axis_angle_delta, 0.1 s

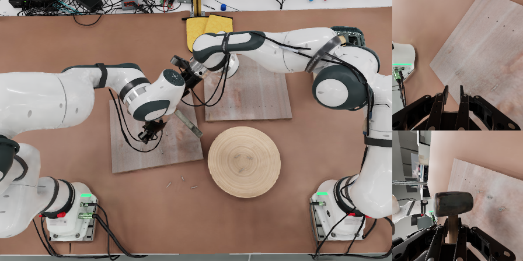R 375 139 124, -48 69 -54, 34 -42 -84, 25. L 218 211 122, -21 39 -90, 72 -56 -41, 29. Camera -97 -4 1034, 36 3 -93, -1 -100 -3

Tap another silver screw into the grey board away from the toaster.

right position: 1.2 2.8 -1.2; rotation: 0.52 0.39 -0.76 4.6; gripper: 0.0
left position: -1.6 1.1 0.3; rotation: 0.44 -0.73 -0.53 21.8; gripper: 3.1
